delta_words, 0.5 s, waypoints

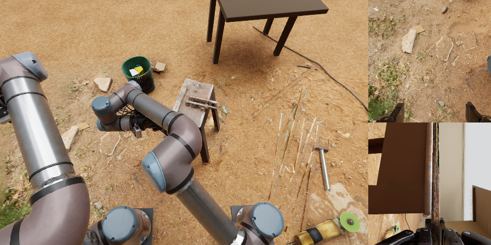R -74 798 491, 100 0 0, 0 -100 -5, 14. L -576 618 397, -2 100 4, 99 2 11, 88. Camera 806, -1 85 52, 100 1 0

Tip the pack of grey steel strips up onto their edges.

R right 3 up 43 away 9 tipaway 7 cw 7 tipleft 14 close 14 L right 0 open 1
